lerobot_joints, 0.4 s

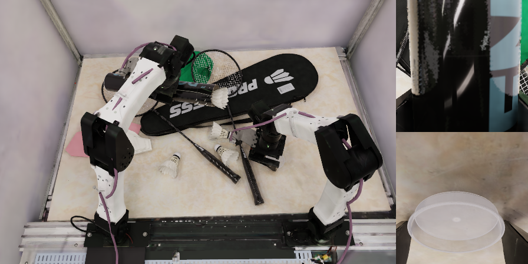R joints 27 101 59 -48 1 -43, 246 -208 16, -2 -2 -100, 94 -34 -1, 65. L joints -28 116 118 -79 -32 -104, 416 154 196, 40 37 -84, 91 -25 32, 63. Camera -158 20 953, 48 3 -88, 0 -100 -4
{"right_j1.pos": 27.0, "right_j2.pos": 101.1, "right_j3.pos": 58.6, "right_j4.pos": -47.7, "right_j5.pos": 0.9, "right_j6.pos": -42.8, "right_grip.pos": 75, "left_j1.pos": -28.3, "left_j2.pos": 115.5, "left_j3.pos": 117.6, "left_j4.pos": -79.3, "left_j5.pos": -31.6, "left_j6.pos": -103.8, "left_grip.pos": 72}

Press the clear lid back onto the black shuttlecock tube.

{"right_j1.pos": 24.3, "right_j2.pos": 86.7, "right_j3.pos": 59.2, "right_j4.pos": -54.7, "right_j5.pos": -8.5, "right_j6.pos": -46.3, "right_grip.pos": 58, "left_j1.pos": -28.2, "left_j2.pos": 115.0, "left_j3.pos": 112.2, "left_j4.pos": -74.7, "left_j5.pos": -27.0, "left_j6.pos": -105.6, "left_grip.pos": 26}
